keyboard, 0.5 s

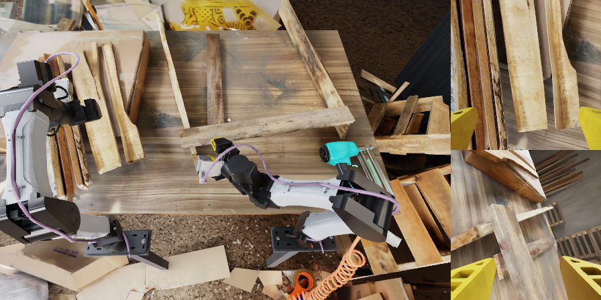R -49 710 408, -60 22 77, 26 -86 45, 59. L -445 606 461, -14 87 48, 95 -2 31, 94. Camera 903, -1 87 50, 100 1 0

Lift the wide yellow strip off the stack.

R> a50 f13 s16 i5 q4 l3 L> f1
